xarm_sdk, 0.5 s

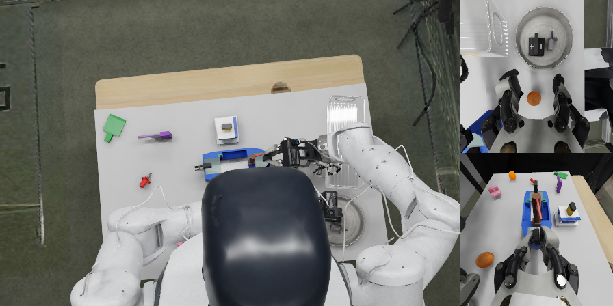R 322 -94 98, -1 94 -35, 100 1 0, 11. L 164 -195 68, -6 -56 -83, -99 10 0, 63. Camera 93 29 1625, 16 -1 -99, -9 -100 0
right.set_servo_cartesian([321.9, -94.0, 97.8, -180.0, -69.3, 90.4])
right.set_gripper_position(75)
left.set_servo_cartesian([164.4, -195.2, 68.3, 179.9, -34.1, -95.8])
left.set_gripper_position(446)

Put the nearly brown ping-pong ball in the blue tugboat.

right.set_servo_cartesian([321.7, -93.8, 97.8, -179.8, -69.2, 90.3])
right.set_gripper_position(0)
left.set_servo_cartesian([174.9, -140.7, 63.6, 179.8, -29.9, -91.7])
left.set_gripper_position(451)
